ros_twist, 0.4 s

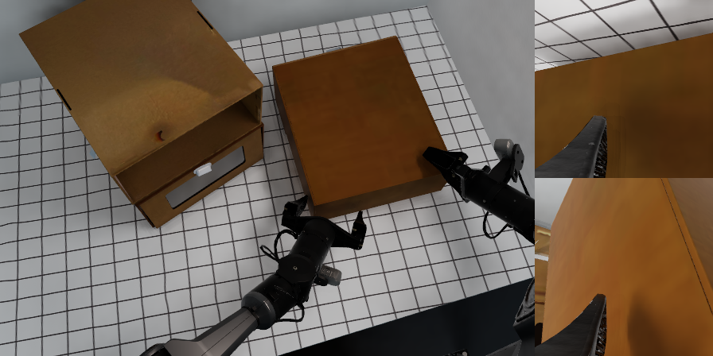R 377 -392 133, 81 42 -41, -14 -55 -83, 100. L 344 -172 92, 62 -52 -58, 55 82 -15, 100. Camera 85 11 968, 37 -8 -92, -22 -98 0

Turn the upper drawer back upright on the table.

right_twist: {linear: {x: -0.036, y: 0.041, z: 0.222}, angular: {x: -0.02, y: -0.17, z: -0.18}}
right_gripper: {position: 0.100}
left_twist: {linear: {x: -0.004, y: 0.036, z: 0.233}, angular: {x: -0.33, y: -0.11, z: 0.00}}
left_gripper: {position: 0.100}
